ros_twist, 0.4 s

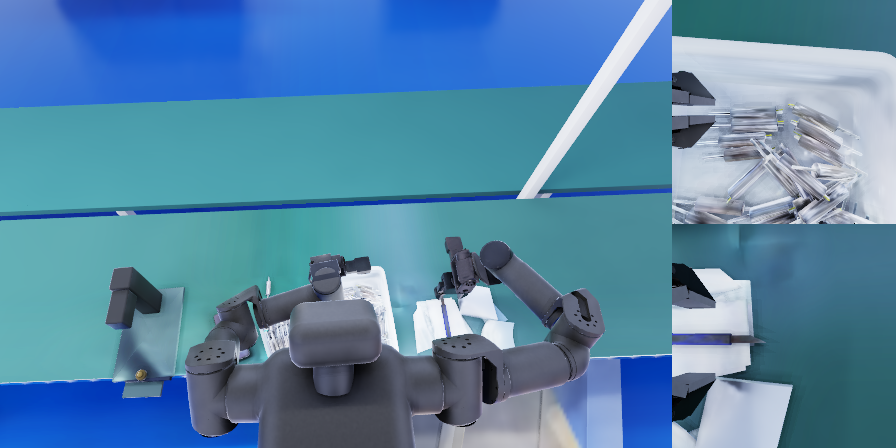R 331 -369 94, 0 1 -100, 0 -100 -1, 58. L 391 2 56, 7 -6 -100, -99 -13 -7, 9. Camera -119 -12 1290, 52 0 -85, -4 -100 -2

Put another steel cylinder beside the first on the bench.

right_twist: {linear: {x: 0.000, y: 0.000, z: 0.000}, angular: {x: 0.00, y: 0.00, z: 0.00}}
right_gripper: {position: 0.058}
left_twist: {linear: {x: -0.002, y: 0.001, z: -0.036}, angular: {x: -0.03, y: 0.11, z: 0.01}}
left_gripper: {position: 0.009}
